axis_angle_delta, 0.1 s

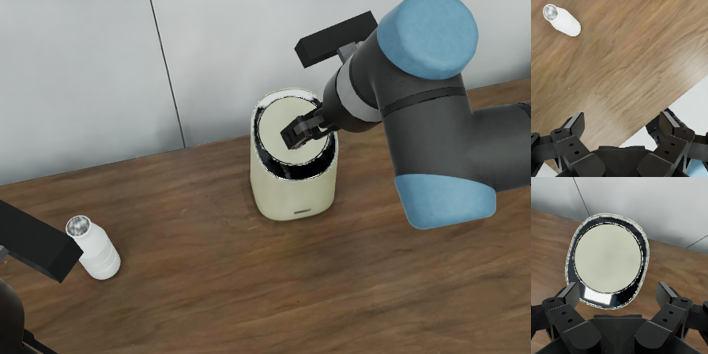R 587 -106 198, 38 12 -92, 26 -97 -1, 85. L 334 242 309, 0 -2 -100, -67 -74 2, 85. Camera 191 76 780, 50 -13 -86, -25 -97 0

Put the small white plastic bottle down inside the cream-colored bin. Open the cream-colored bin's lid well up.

right position: 1.1 2.3 -1.5; rotation: -0.07 -0.34 0.94 5.1
left position: 0.0 0.0 0.0
